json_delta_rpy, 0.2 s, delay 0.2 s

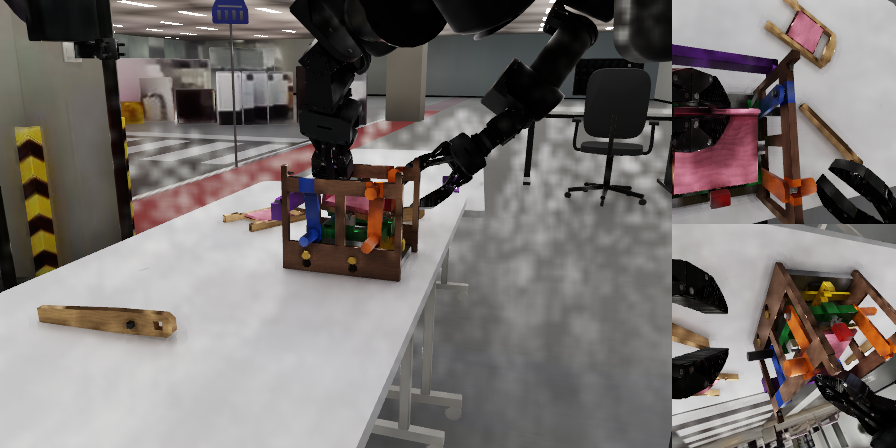R 335 -216 87, 71 50 -49, 62 -12 77, 37. L 438 -38 135, 13 -51 -85, -99 3 -17, 7. Camera 174 842 318, 27 -92 -27, -96 -28 0

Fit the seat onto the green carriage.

{"right": {"grip": 0.39}, "left": {"position": {"x": 1.9, "y": 0.1, "z": -5.1}, "rotation": {"roll": 0.3, "pitch": 3.0, "yaw": 0.0}, "grip": 0.00}}
